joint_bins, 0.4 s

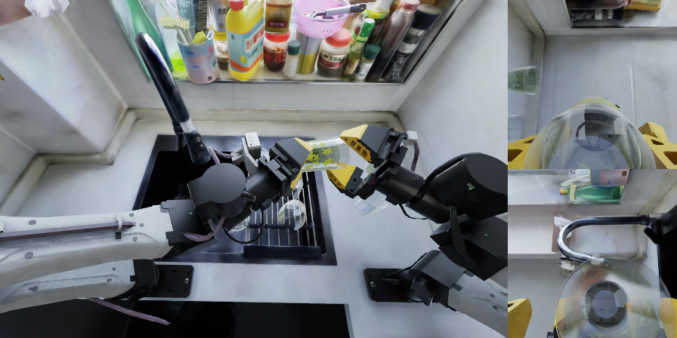R joints 34 38 18 21 -21 90, 209 -96 266, 57 82 2, 1 1 -100, 86. L joints -65 71 29 40 -14 -91, 201 -28 254, 63 -78 -2, 1 -1 100, 57. Camera -20 59 584, 51 1 -86, 2 -100 0

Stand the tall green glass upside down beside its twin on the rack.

103 77 129 62 104 107 234 128 118 132 97 127 137 113
